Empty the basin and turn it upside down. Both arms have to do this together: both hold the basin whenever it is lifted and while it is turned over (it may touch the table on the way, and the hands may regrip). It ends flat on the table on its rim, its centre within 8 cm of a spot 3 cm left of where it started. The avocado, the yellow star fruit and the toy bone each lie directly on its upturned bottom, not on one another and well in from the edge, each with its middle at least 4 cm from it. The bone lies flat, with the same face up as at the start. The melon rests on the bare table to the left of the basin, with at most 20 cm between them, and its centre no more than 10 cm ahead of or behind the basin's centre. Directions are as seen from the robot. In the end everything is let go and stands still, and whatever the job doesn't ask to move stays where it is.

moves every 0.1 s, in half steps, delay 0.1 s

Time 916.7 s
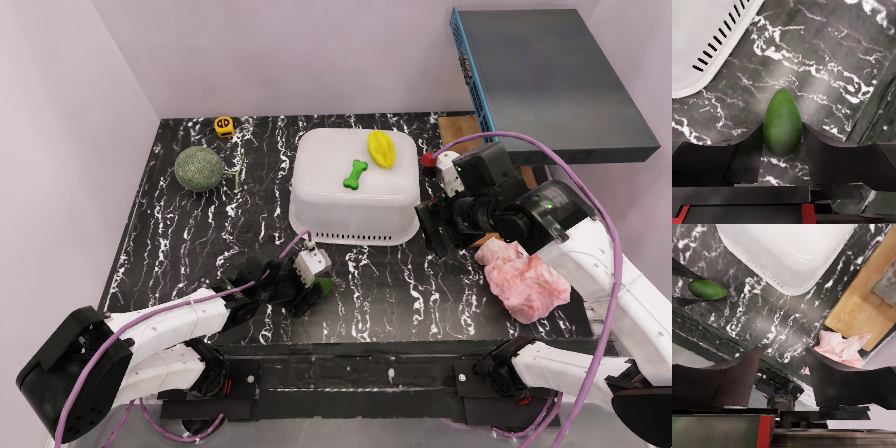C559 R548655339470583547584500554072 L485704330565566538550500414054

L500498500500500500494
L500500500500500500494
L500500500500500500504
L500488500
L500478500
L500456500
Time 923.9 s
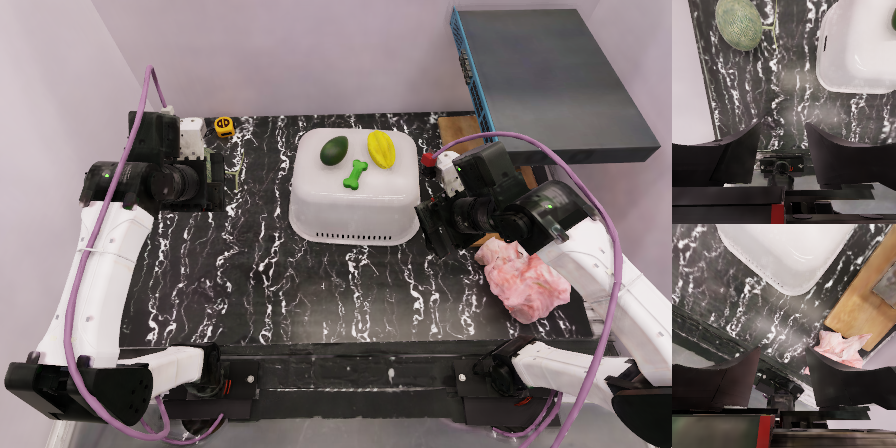C559 R548655339470583547584500554072 L435648354500579561600502498068

L511516477487512498500
L512514481489512498500
L512512481489510498500
L512512481489510498500
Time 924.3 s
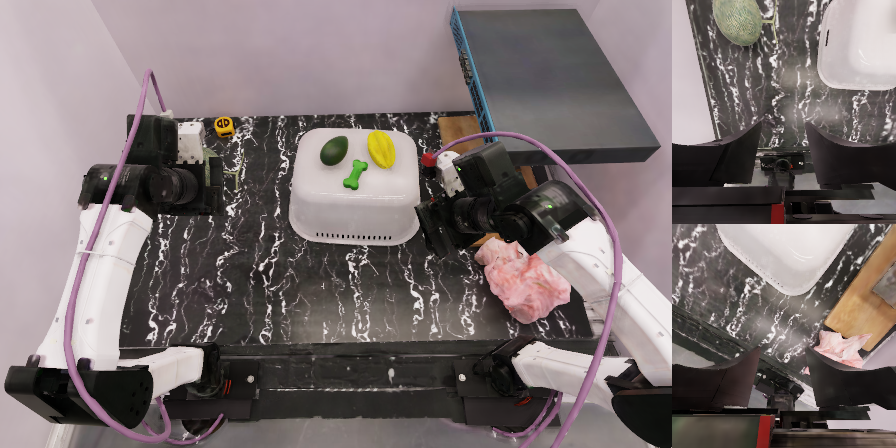C559 R548655339470583547584500554072 L435649353500581559600502497068

L509512484490508497500
L507508489493506498500
L504504494496504499500
hold
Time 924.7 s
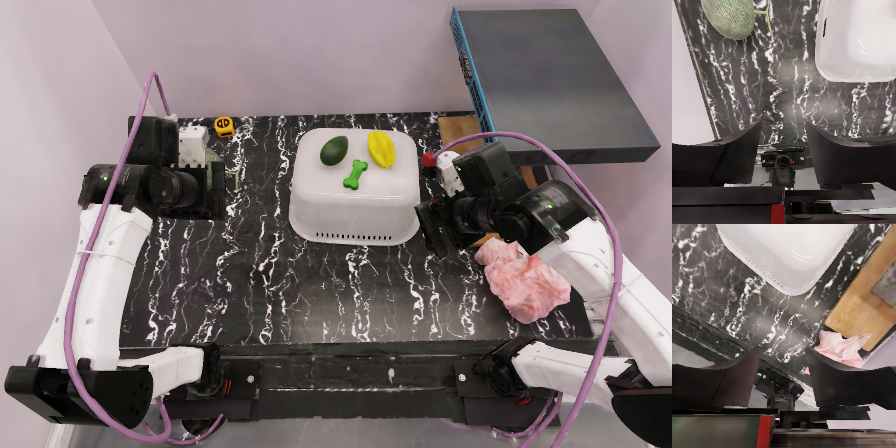C559 R548655339470583547584500554072 L436650351503583556600500494068

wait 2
L501500504
L499500504
L499500504
L498500505
L499500504
L499498504
L499498504
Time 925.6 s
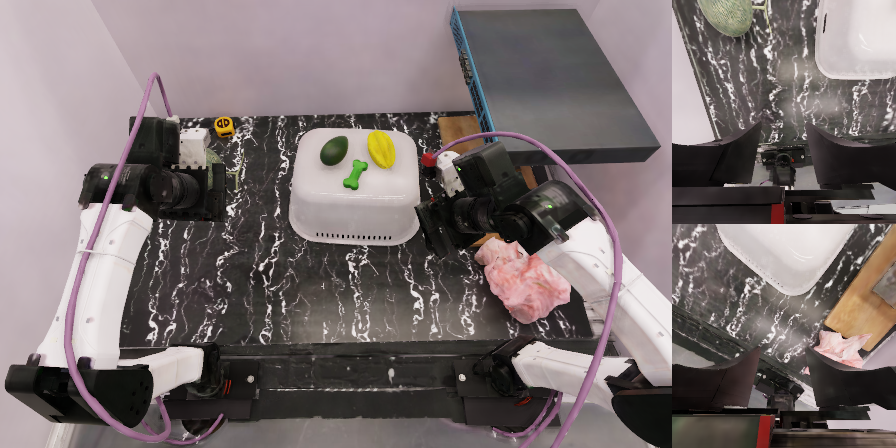C559 R548655339470583547584500554072 L436651350503584555600500493068

L499496504
L499496503
L499496503
L499496503
